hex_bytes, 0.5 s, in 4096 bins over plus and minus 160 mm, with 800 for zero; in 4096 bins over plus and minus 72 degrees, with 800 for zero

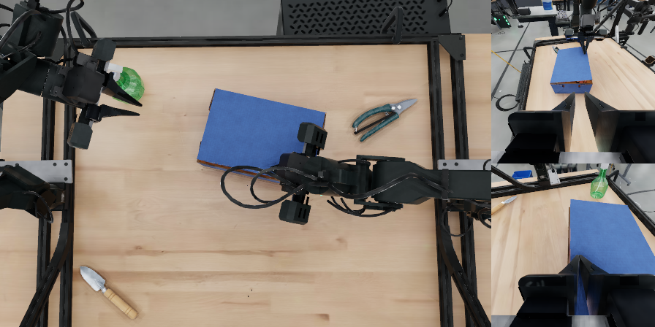R 44 724 55, -70 70 17, 23 0 97, 0. L -217 631 159, 80 57 -19, -22 -2 -98, 14. Camera 847, -2 100 9, 100 2 0

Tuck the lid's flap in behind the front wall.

76F7E988C800800800FFF800800800800800800D32
